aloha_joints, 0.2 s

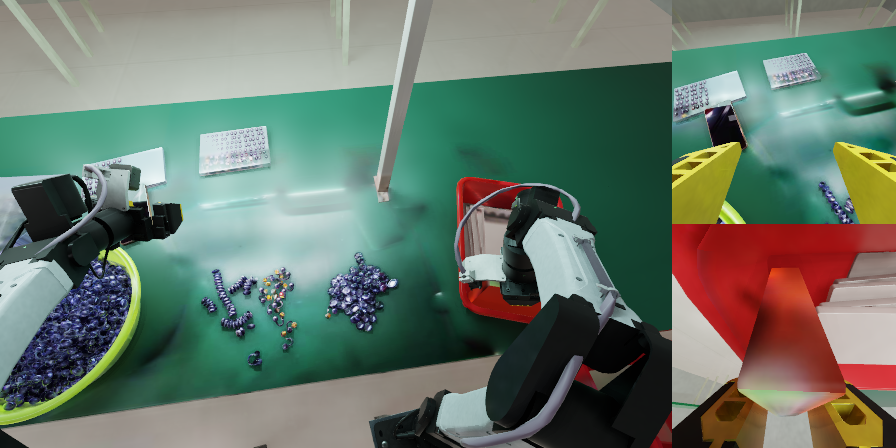R joints -38 93 66 -58 22 -106, 198 -466 104, -17 -34 -92, 92 -39 -2, 29. L joints 6 100 73 -14 20 13, 490 221 186, 75 -27 -60, -31 -95 3, 94. Camera 68 -68 705, 50 -11 -86, -21 -98 0
[0.096, 1.739, 1.280, -0.241, 0.357, 0.233, 1.00, -0.671, 1.631, 1.150, -1.006, 0.387, -1.858, 0.31]

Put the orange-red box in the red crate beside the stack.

[0.096, 1.739, 1.280, -0.241, 0.357, 0.233, 1.00, -0.671, 1.633, 1.143, -0.996, 0.387, -1.858, 0.44]
